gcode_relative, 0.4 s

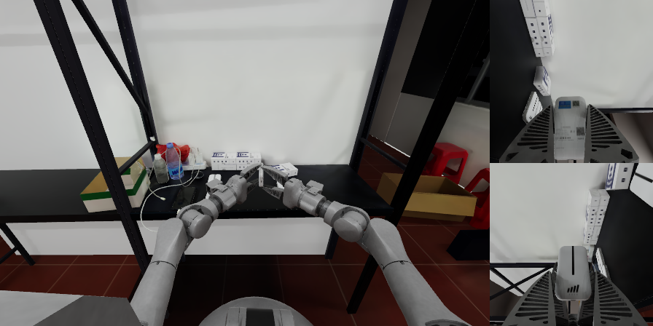R 423 -17 148, 71 71 0, 0 0 -100, 75. L 455 11 147, 83 -56 0, 0 0 100, 62. Base. Camera -241 27 557, 89 4 -46, 5 -100 -1

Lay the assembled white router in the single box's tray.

T1 G91 G1 X1.3 Y-0.3 Z0.2 A0.0 B0.1 C-0.3 S57.1
T2 G91 G1 X0.2 Y0.2 Z0.7 A0.0 B0.0 C0.0 S55.6
